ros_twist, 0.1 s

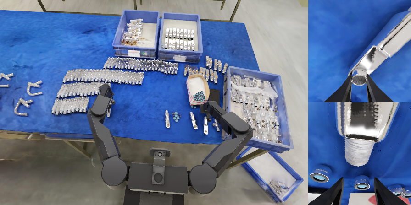R 567 -352 16, 25 2 -97, -9 100 0, 47. L 581 426 35, -7 0 -100, -72 69 5, 22. Camera -111 19 1220, 52 3 -86, 7 -100 1

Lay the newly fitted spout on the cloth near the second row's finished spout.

right_twist: {linear: {x: 0.008, y: -0.003, z: 0.003}, angular: {x: -0.02, y: -0.02, z: 0.01}}
right_gripper: {position: 0.048}
left_twist: {linear: {x: 0.000, y: 0.000, z: 0.000}, angular: {x: 0.00, y: 0.00, z: 0.00}}
left_gripper: {position: 0.011}
